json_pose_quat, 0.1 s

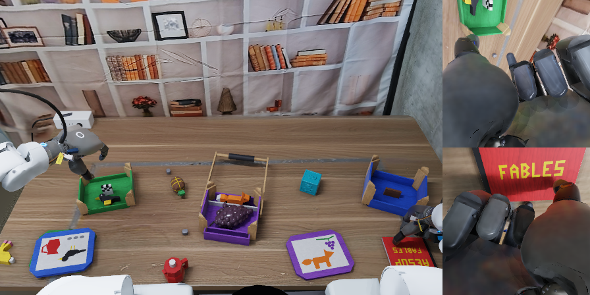R 410 -486 21, -20 23 -95, -65 70 30, 42, tips -63 -138 232, -62 -192 232, -28 -136 138, -7 -141 132, 7 -152 120. L 546 383 228, 29 21 -93, 93 -28 23, 50, tips -70 137 222, -70 198 222, -32 148 126, -15 158 120, 5 162 111. Camera -182 47 963, 73 -2 -68, -4 -100 -1
{"right": {"position": [0.410, -0.486, 0.021], "rotation": [0.053, 0.361, -0.920, -0.145], "gripper": 0.042, "thumb": [-0.063, -0.138, 0.232], "index": [-0.062, -0.192, 0.232], "middle": [-0.028, -0.136, 0.138], "ring": [-0.007, -0.141, 0.132], "little": [0.007, -0.152, 0.120]}, "left": {"position": [0.546, 0.383, 0.228], "rotation": [0.007, 0.780, 0.599, 0.181], "gripper": 0.050, "thumb": [-0.070, 0.137, 0.222], "index": [-0.070, 0.198, 0.222], "middle": [-0.032, 0.148, 0.126], "ring": [-0.015, 0.158, 0.120], "little": [0.005, 0.162, 0.111]}}

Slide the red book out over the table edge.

{"right": {"position": [0.382, -0.485, 0.020], "rotation": [0.056, 0.360, -0.920, -0.146], "gripper": 0.041, "index": [-0.062, -0.193, 0.232]}, "left": {"gripper": 0.052}}
